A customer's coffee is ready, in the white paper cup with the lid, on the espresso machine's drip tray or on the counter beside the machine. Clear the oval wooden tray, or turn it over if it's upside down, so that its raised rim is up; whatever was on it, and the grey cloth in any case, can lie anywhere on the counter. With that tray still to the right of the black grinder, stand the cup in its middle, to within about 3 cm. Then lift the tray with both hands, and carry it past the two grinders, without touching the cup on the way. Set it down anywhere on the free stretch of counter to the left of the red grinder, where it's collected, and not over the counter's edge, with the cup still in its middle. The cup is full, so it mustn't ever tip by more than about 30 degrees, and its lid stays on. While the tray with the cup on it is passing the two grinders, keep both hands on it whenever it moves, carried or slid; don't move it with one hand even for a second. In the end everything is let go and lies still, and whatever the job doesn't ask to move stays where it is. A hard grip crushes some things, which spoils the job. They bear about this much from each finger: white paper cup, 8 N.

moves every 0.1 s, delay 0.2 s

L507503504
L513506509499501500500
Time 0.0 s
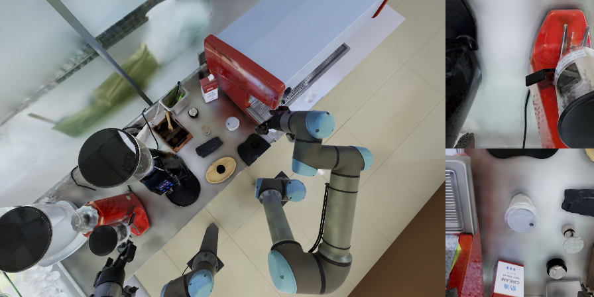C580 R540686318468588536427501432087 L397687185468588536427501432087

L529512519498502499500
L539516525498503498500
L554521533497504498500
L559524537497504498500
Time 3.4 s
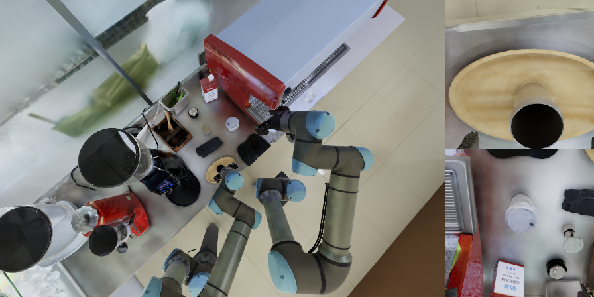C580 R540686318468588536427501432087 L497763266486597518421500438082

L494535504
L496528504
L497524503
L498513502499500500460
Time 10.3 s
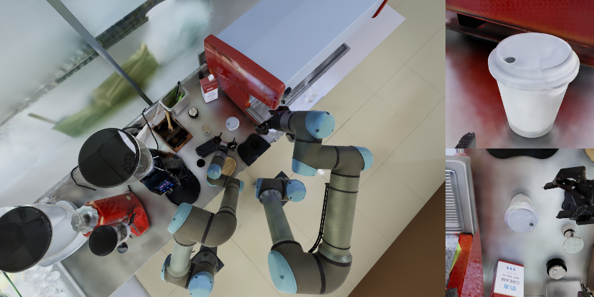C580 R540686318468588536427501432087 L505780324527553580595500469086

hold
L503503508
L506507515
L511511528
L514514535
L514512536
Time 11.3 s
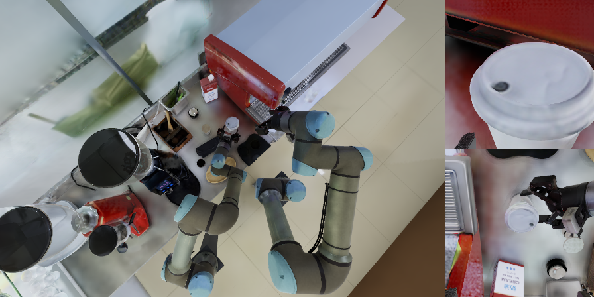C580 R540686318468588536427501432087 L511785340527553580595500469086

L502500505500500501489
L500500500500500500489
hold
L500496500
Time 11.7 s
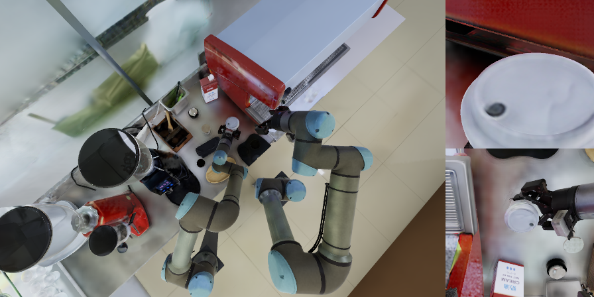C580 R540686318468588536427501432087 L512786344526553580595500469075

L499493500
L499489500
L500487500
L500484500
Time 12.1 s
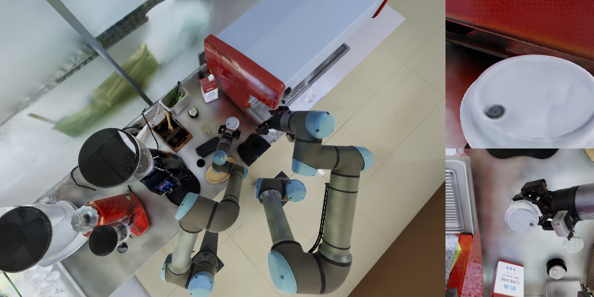C580 R540686318468588536427501432087 L513785344526553580595500469075

L500481500
L500479500
L500480500
L500487500
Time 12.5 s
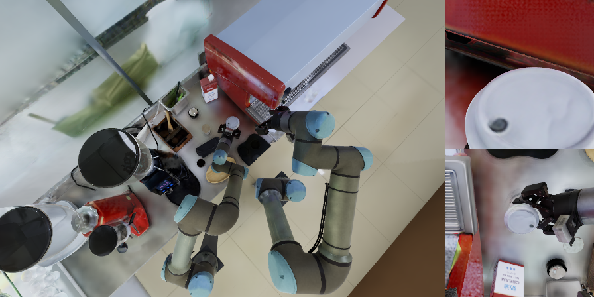C580 R540686318468588536427501432087 L513780344526553580595500469075

L500493500
L500498500
L500498500
L500498500
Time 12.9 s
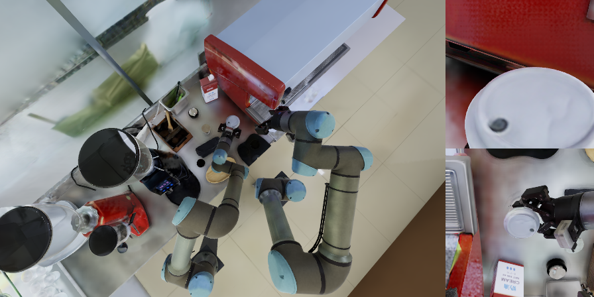C580 R540686318468588536427501432087 L513776344527553580595500469075

hold
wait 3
R499507497498500500500 L498497494
R498515495496500500500 L496495488
R496532488490500501500 L493492475
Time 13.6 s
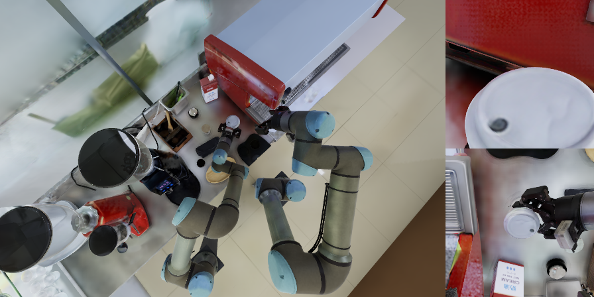C580 R540686318468588536427501432087 L513776344527553580595500469075

R495544484487500502500 L492490467
R493557479483500502500 L489489453
R493562477482500502500 L487489447501501500500
R492565476481499502500 L485493440500502500500
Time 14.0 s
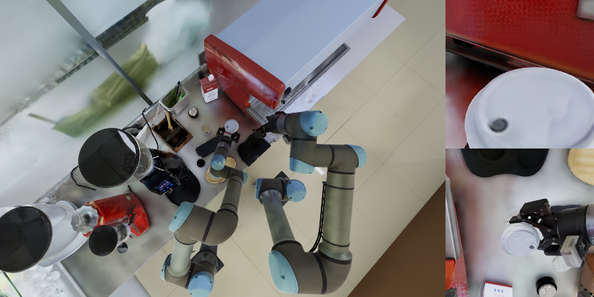C580 R539698314467591525427492432087 L510773334527553580595500469075

R492564476481499502500 L485495440500503500500
R492564476481499502500 L486498438
R492564475481500502500 L486499438501503500500
R491563476482500502500 L486500437
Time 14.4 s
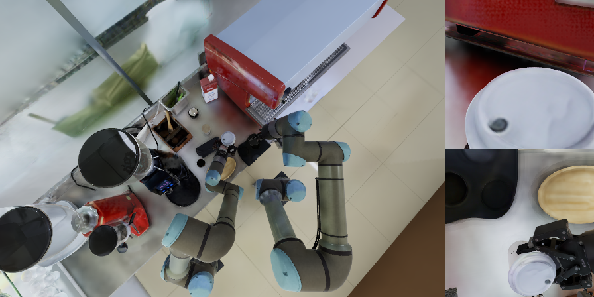C580 R536724304465594500428473436087 L504770310529553580594499466075

R490562477483500502500 L485500437500503501500
R487560480486500501500 L486502440
R485559481489500501500 L486505444500502500500
R482556483492500501500 L489509453
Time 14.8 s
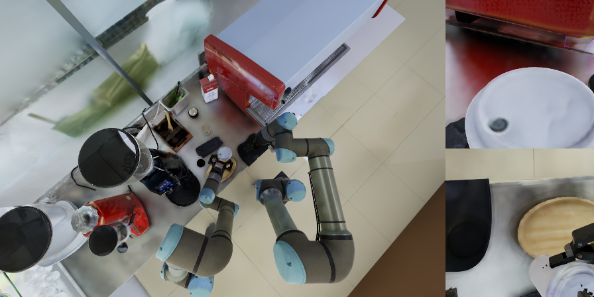C580 R533744297463591482429460443087 L499770290530553579593500464075

R481554483494500501500 L489512459
R479550486496500500500 L493512471
R478549487 L495512478
R482538490 L498507490
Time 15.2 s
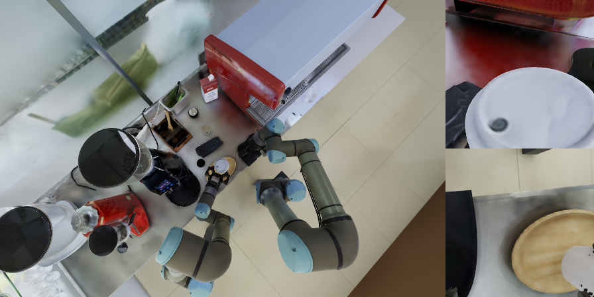C580 R526764290462589474429454447087 L495773273532553579593500463075

R486529492 L500504496
R493513496
R497506498
hold
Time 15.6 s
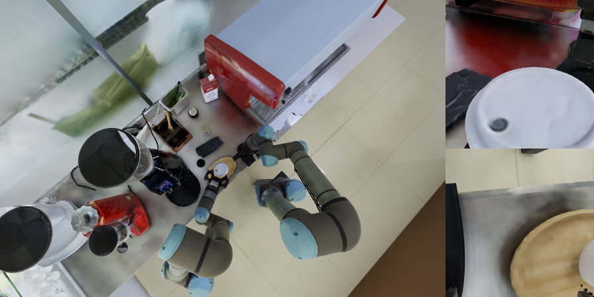C580 R520777287463589472429454447087 L494775269532553579593500463075

hold
R498503499500500501488 L500509500
R497506498500500501488 L500515500
R496510497500500500472 L500517500
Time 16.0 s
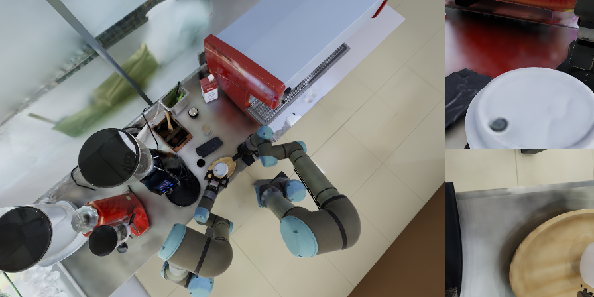C580 R520778287463589472429453447087 L495775269532553579593500463075

R496511496499500500483 L500514500
R495512496499500500469 L500511500
R495512496500500500483 L500510500
R494513496500500500471 L500505500500501500513
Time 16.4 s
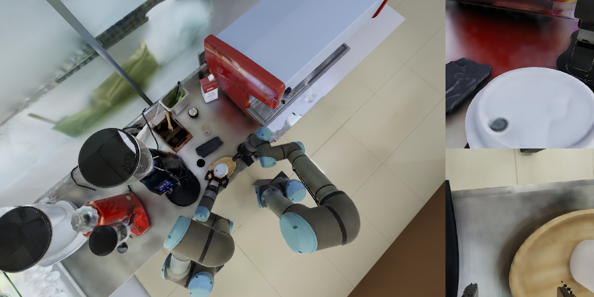C580 R519781286462588472429453448060 L494781269532553579593500463075

R494513496500500500484 L500502500500501500513
R493516495500500500483 L497497493499500501512
R492518494500500500495 L494494487
R494516494 L488488472497500502500
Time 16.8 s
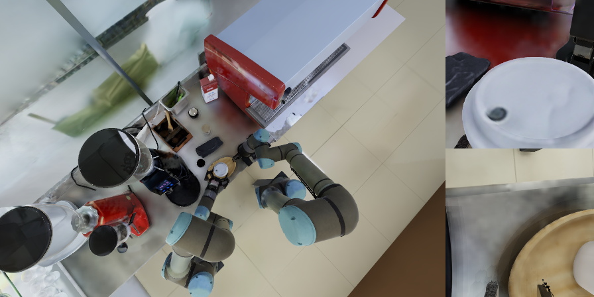C580 R517786285462588472429453448031 L494783268532553578592500462087

R495512496 L484484464495501503500
R498506498 L482482461496511511494
R499503499 L483484466499520517494
R500500500500500500473 L484486470502532525486
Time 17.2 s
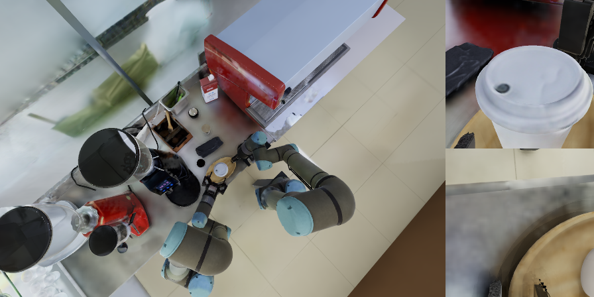C580 R515791283462588472429453448027 L490779258531558575592502461087

R500500500500500500473 L484486471503537528491
R500499500500500500473 L483487474504541531482
R500499500500500500484 L483488476504541530490
R500499500500500500484 L483491484505542530481
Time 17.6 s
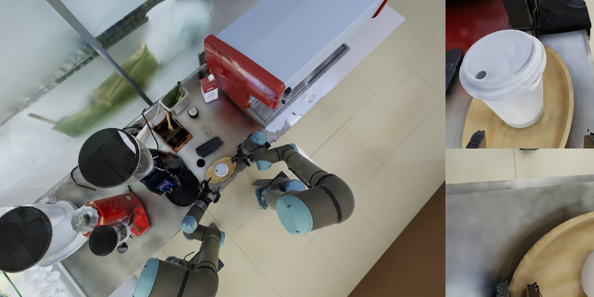C580 R514791283462588472429453448016 L485774247538569562565527429073

R500500500500500500485 L482493491506542529489
L481499502506543527478
L480502507506544526488
L480504512506542524479
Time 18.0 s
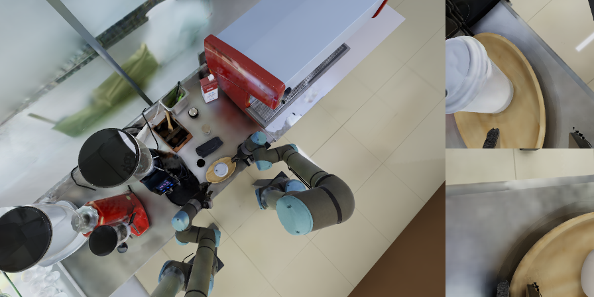C580 R514791283462588472429453448015 L478772241538581545507546411053

L481504513506540523490
L487513514505531517485
L494521514503523513500
L501525510501511507500
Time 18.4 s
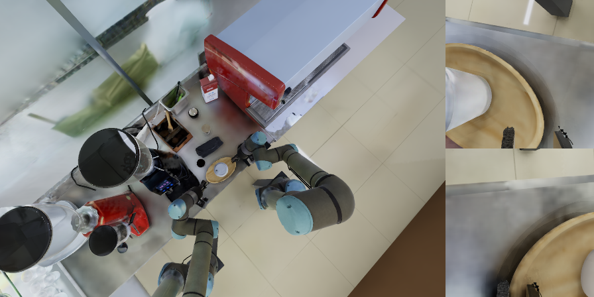C580 R514791283462588472429453448015 L472773245532589532449545426031

L505521509501505503500
L504513504
L502506502
hold
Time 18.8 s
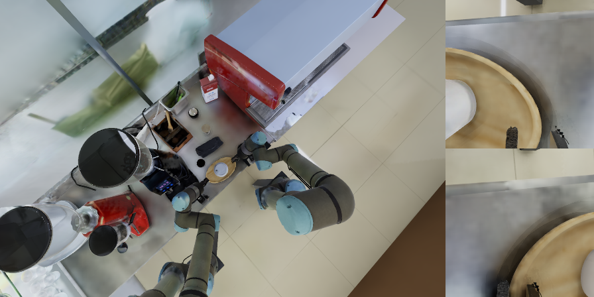C580 R514791283462588472429453448015 L471781249529591529435541436026

hold
L502507502
L504513504
L506520507
L507521507
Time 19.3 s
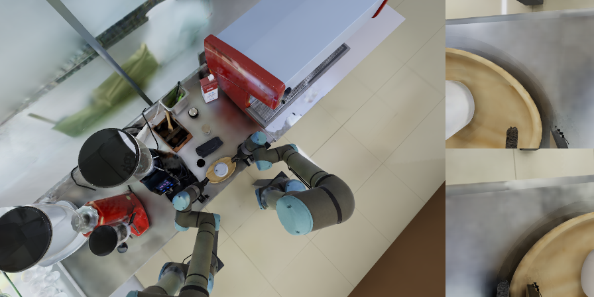C580 R514791283462588472429453448015 L472783249529591529435541436026

L506518506
L504513504
L502506503
L501502502
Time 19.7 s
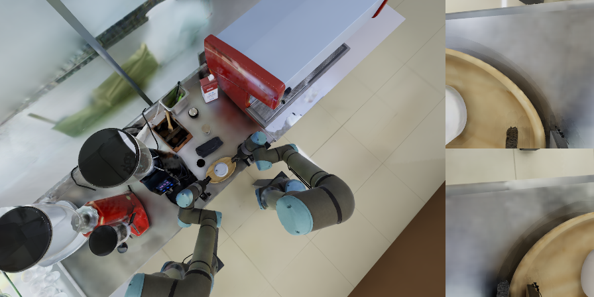C580 R514791283462588472429453448015 L474790252529591529435541436026

L500499501500500500473
L500499500500500500473
L500499500500500500474
L500498501500500500484
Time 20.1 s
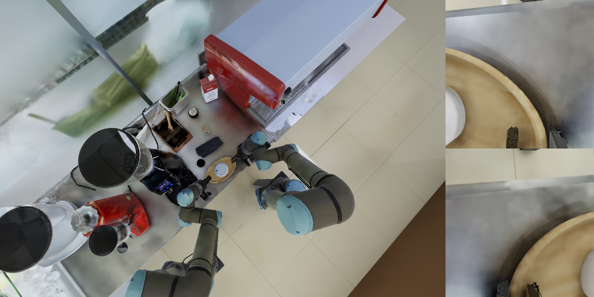C580 R514791283462588472429453448015 L474791252529591528435541436021

R499496500 L500494501500500500484
R499492500 L500491501500500500485
R500485500 L500485501
R500482500 L500482501
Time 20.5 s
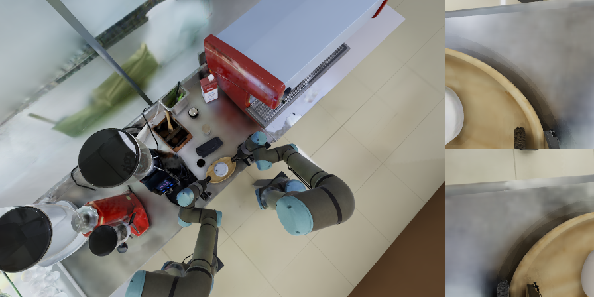C580 R514790283462588472429453448015 L474790252529591528435540436016

R500483499 L500483500
R499487500 L500486500
R500493500 L500492500
R500497500 L500496501
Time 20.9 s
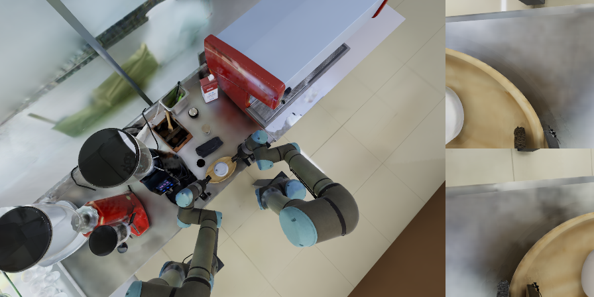C580 R514785283462588472429453448015 L474785252529591528435541436016

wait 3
R498497496500499500490 L499497496
R497495492 L498495491500499500490
R494490483500497500490 L497490481500498500490
R492487478500497500490 L495487475500497500490
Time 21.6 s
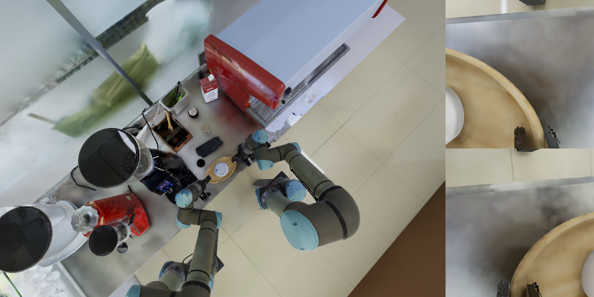C580 R514783282462588472429453447015 L474783251529591528435541436016

R488481470500496500490 L493481465500496500490
R486478465500496500490 L492478460500495500490
R481475457500495500490 L487475451500494500490
R477474453500495500490 L483474446500495500490
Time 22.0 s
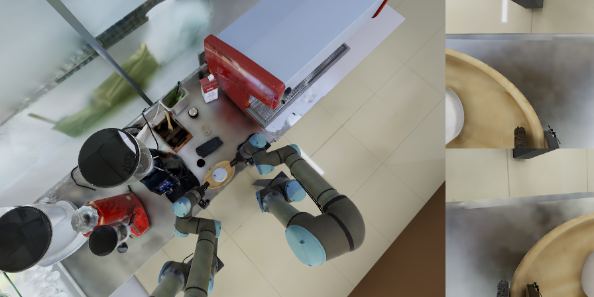C580 R511778274463588470432453444015 L472778241528591529438541433015

R470475449500495500490 L476476443500495500490
R467477449500496500490 L472478444500496500490
R463482449500497500490 L466483446500497500490
R460485450 L463486447500498500490
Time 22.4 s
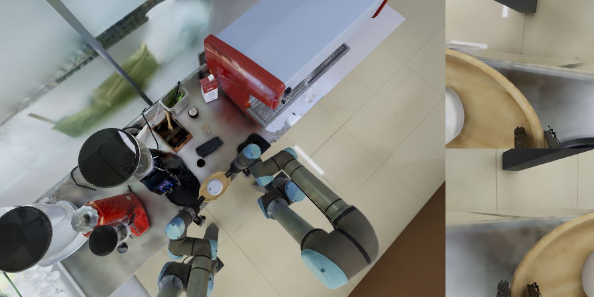C580 R503769257465588468435453440015 L466769222526591531442541429015

R457490451 L458491450
R455493452500499500490 L455493452
R453495453 L453496453
R452496453 L453496453
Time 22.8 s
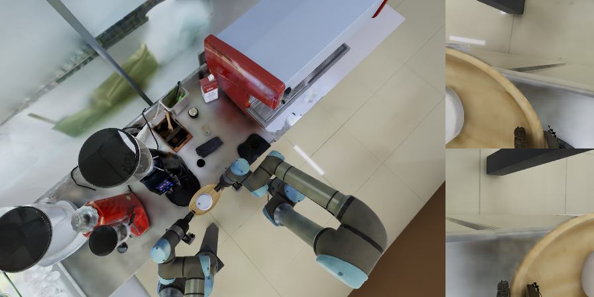C580 R488764238466588468436453439015 L452764203525591532444541428015

R452496454 L452496454
R452496454 L452496454
R453497454 L452497455
R453498453500501500490 L452498455500501500490
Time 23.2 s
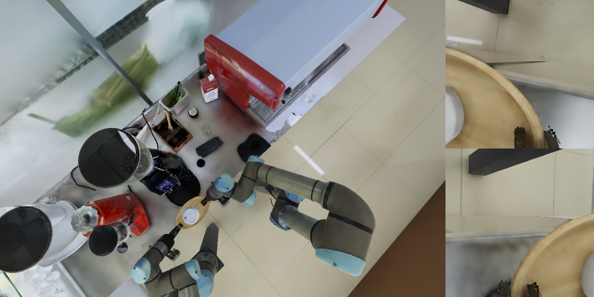C580 R471762221466588467437453438015 L435762185525591532444540428016

R453499453 L451499456
R453500452500502500490 L451500455500502500490
R453502453500502500490 L451502456500502500490
R453503452500503500490 L450503456500503500490
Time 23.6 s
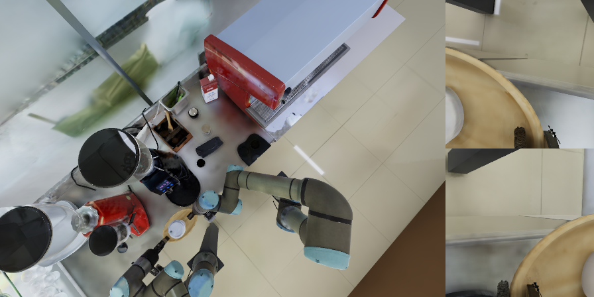C580 R454761204466588468436453439015 L418761169525591532443540429016

R453504453500503500490 L449504458500503500490
R454505452500504500490 L449505458500504499490
R454506452500504500490 L450506458500504499490
R454506451500504500490 L449507458500504500490
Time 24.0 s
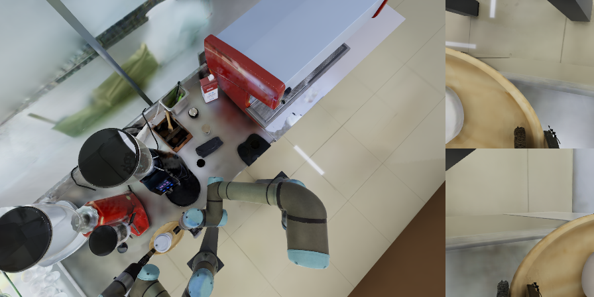C580 R437762187465588469434453442015 L400762153526591531440540431016

R453506451500504500490 L449507458500504500490
R454507451500504500490 L450507458500504500490
R454507452500504500490 L450507459500505499490
R454508453500504500490 L450508460500505499490
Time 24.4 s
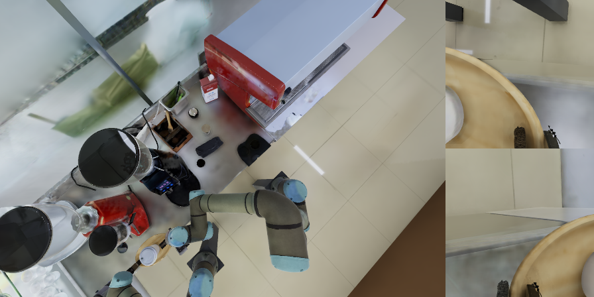C580 R421764169463588471431453445015 L381764137528591529437540434016

R453511456500505499490 L448511465500505499490
R453513459500506499490 L447513467500505500490
R452516463500507500490 L446516473500506500490
R452518465500507500490 L446518476500507500490
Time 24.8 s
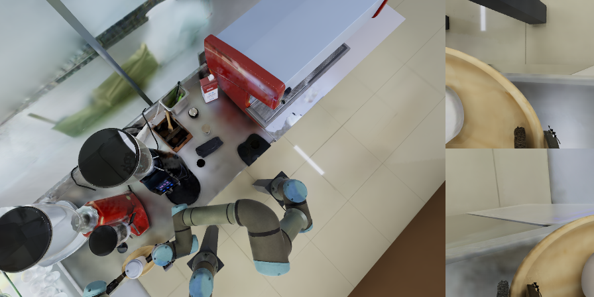C580 R404767153461588474427453449015 L362767123530591528433541438016

R452520470500507500490 L445520481500508499490
R452522472500507500490 L446522484500508499490
R455522477500507500490 L449522489500508499490
R459522480500507500490 L453522491500507500490
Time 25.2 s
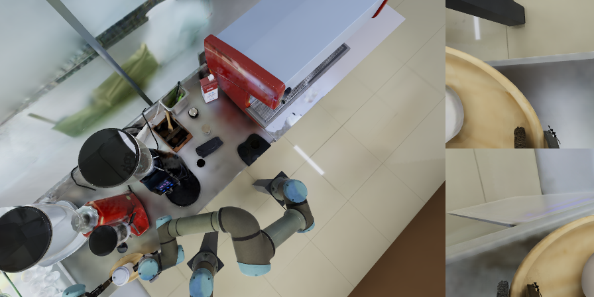C580 R386773140459588477423453456015 L342773115532591525427541444016

R466519485500506499490 L462519494500506500490
R472517487500505500490 L468517495500505500490
R480512491500504500490 L478512496500504500490
R486509493 L484509497
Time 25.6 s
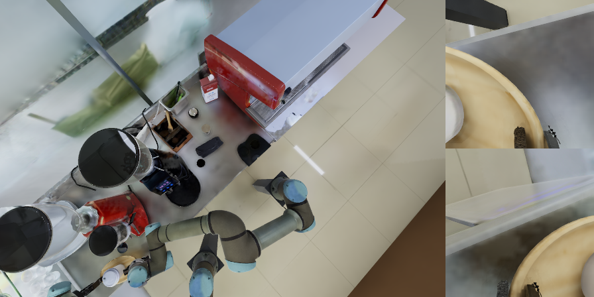C580 R371780133457588481420453463015 L326780112534591522423540451016

R493505496 L493505498
R498503498 L497503499
R501502499
R501502499
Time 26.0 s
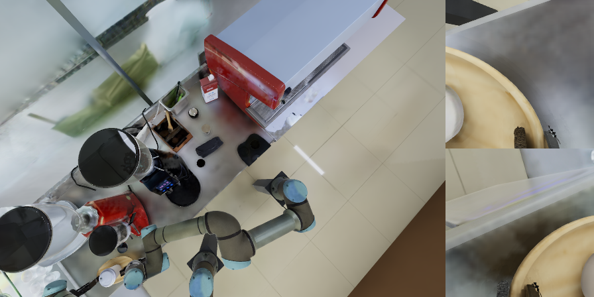C580 R367783131456588482419453465015 L320783111534591521421540453016

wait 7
R499506501 L500505500
R499511502 L499510501
R498516502 L498516502
R497517503 L498517503
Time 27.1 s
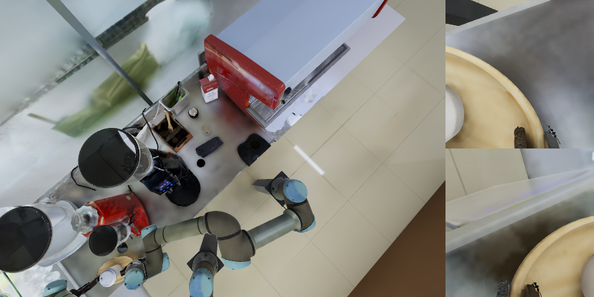C580 R367784131457588482419453465015 L320784111535591521422541453016

R498514503 L498515503
R498510502 L499511502
R499505502500501500514 L499505501500500500514
R499502501500501500512 L499502501500500500512
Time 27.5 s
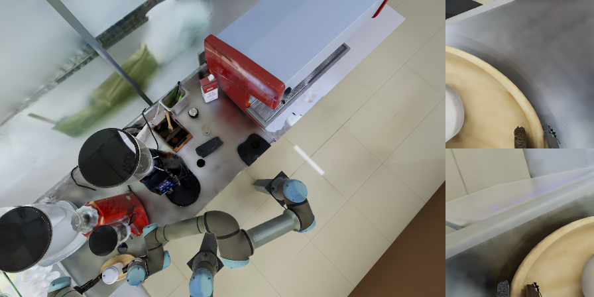C580 R366790131457588482419453465015 L320789111535591521422541453015

R499499501500500500512 L500499501500500500512
R499498501500500500505
R502491503 L498493499
R506485505 L495486498
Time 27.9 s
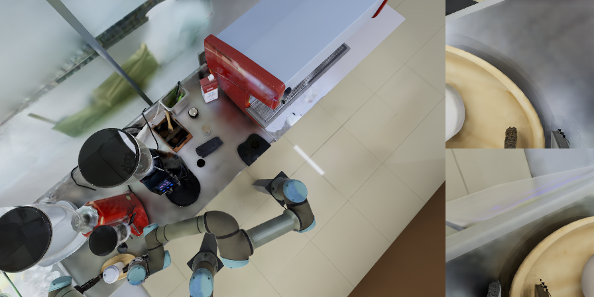C580 R366791131457588482419453465028 L320790111535591521422541453028

R514471504500500500510 L491472492500500500510
R519462503500500501510 L491464487500500500510
R524459501500500501527 L492460483500500500526
R525461499500500501518 L494462483500500500516
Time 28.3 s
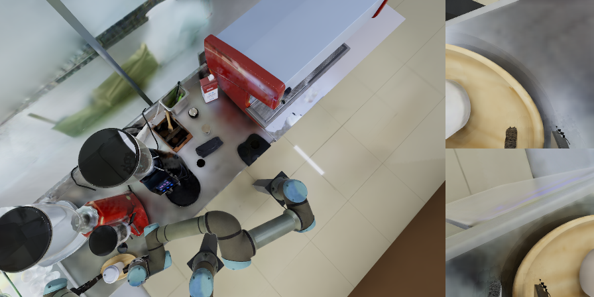C580 R370786133457589482418454465032 L318785110535591521422541453032

R520468498500500500525 L496469486499500500524
R515474498500500500512 L497475489499500501511
R508485499500500500508 L499487494500500501508
R504492500 L499493496
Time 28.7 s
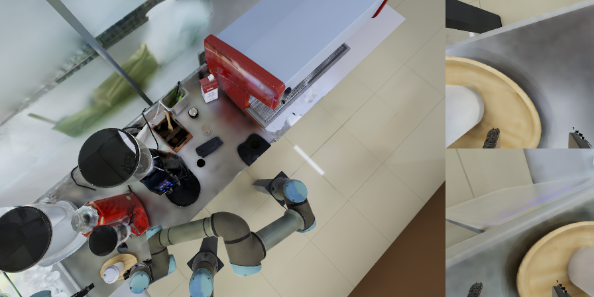C580 R378774133457589482418454465058 L316772105535591521422541453057

R500496500 L500498499
R499496500
R499495500
R499496500
